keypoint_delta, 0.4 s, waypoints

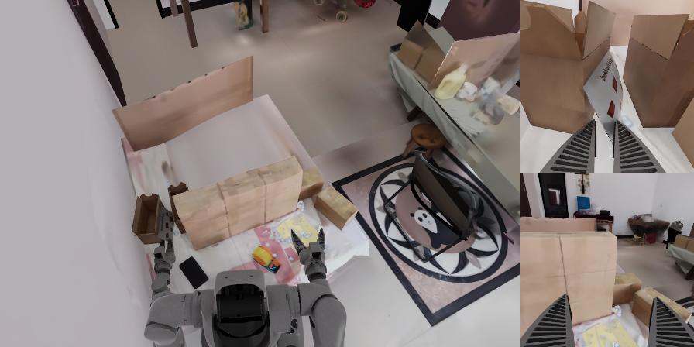R 193 1210 531, -4 36 93, 100 -3 5, 119. L -537 1560 630, -20 45 87, 97 -6 25, 27. Camera 1602, -1 82 57, 100 1 0

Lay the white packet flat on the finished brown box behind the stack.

L502501503476502493527498506
